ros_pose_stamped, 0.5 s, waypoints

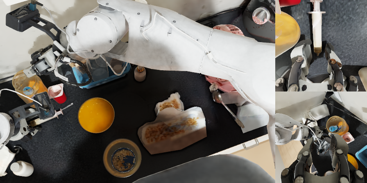R 532 154 248, 18 77 -62, 62 -58 -54, 35. L 479 239 21, 21 -29 -93, -98 -10 -19, 27. Camera 178 15 896, 31 -11 -94, -34 -94 0
right_pose: {position: {x: 0.5324, y: 0.1540, z: 0.2476}, orientation: {x: -0.861, y: -0.261, z: -0.221, w: 0.378}}
right_gripper: {position: 0.0353}
left_pose: {position: {x: 0.4785, y: 0.2386, z: 0.0211}, orientation: {x: 0.719, y: -0.670, z: 0.181, w: 0.036}}
left_gripper: {position: 0.0273}

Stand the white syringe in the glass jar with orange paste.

right_pose: {position: {x: 0.5323, y: 0.1542, z: 0.2475}, orientation: {x: -0.861, y: -0.261, z: -0.221, w: 0.378}}
right_gripper: {position: 0.0359}
left_pose: {position: {x: 0.4797, y: 0.2377, z: 0.0163}, orientation: {x: 0.719, y: -0.670, z: 0.180, w: 0.037}}
left_gripper: {position: 0.0284}
